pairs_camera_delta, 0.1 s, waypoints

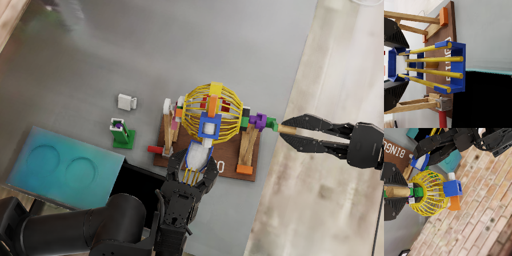R 195 3 817, -90 -20 39, 14 -97 -18, 17. L 12 70 923, 27 -54 80, -95 -30 12, 54. Camera 1013, 0 -33 -94

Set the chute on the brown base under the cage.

R: position x=+0 y=+0 z=+0 rotation rx=+0.0 ry=+0.4 rz=+0.0 grip=-6 | L: position x=+9 y=-13 z=+9 rotation rx=-0.1 ry=-0.3 rz=-0.9 grip=-41
